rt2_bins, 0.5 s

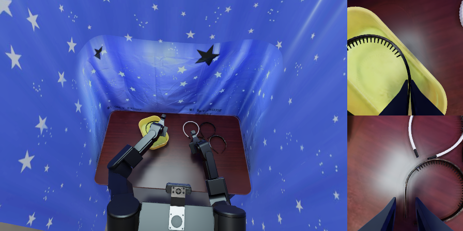R 508 -100 58, 44 25 -87, 47 -88 -1, 27. L 588 122 84, 40 -12 -91, -28 -96 1, 3. Camera -105 24 1283, 57 2 -82, 7 -100 3

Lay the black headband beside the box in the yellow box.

0 127 129 127 128 128 128 182 129 128 129 128 128 129 255
